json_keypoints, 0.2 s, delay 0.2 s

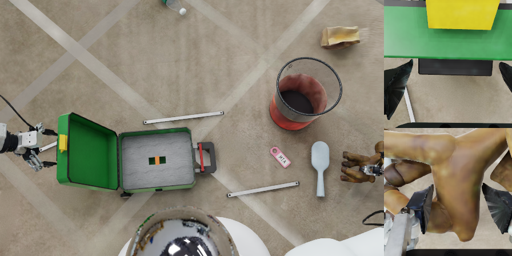R 282 -705 104, 25 7 -97, -24 -96 -13, 53. L 418 383 329, 0 -62 -78, -100 0 0, 92. Camera 99 -10 1425, 30 -3 -95, -10 -99 0
{"right": {"points": [252.1, -713.6, 219.6, 290.4, -670.1, 108.3, 272.9, -740.5, 98.8]}, "left": {"points": [417.9, 457.1, 422.9, 361.7, 382.7, 328.8, 473.6, 382.4, 328.8]}}

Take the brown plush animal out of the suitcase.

{"right": {"points": [246.9, -725.4, 154.1, 279.0, -700.8, 39.4, 269.8, -739.1, 35.4]}, "left": {"points": [418.1, 456.9, 423.1, 362.0, 382.6, 329.0, 473.9, 382.3, 329.0]}}
